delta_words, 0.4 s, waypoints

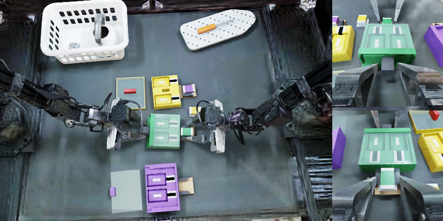R 74 799 226, -81 59 3, 4 1 100, 38. L -71 804 231, 82 57 -5, -4 -2 -100, 32. Camera 831, 0 94 34, 100 0 0

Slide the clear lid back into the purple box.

R right 6 up 32 near 59 ccw 4 tipleft 2 open 24 L left 37 up 33 near 53 tipnear 1 ccw 2 tipright 2 open 14
